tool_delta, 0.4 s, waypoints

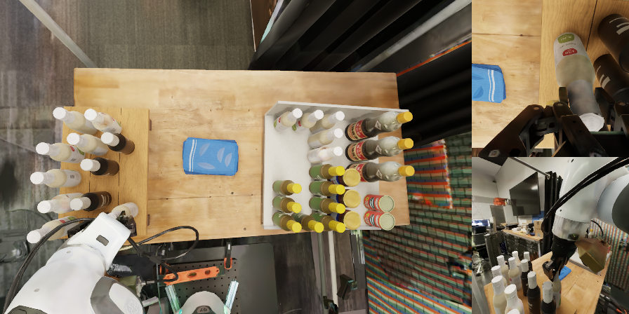R -201 673 -89, -2 97 25, -100 0 -8, 29. Camera 912, 13 99 9, 99 -14 0

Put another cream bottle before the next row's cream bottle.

R466470481500500501471
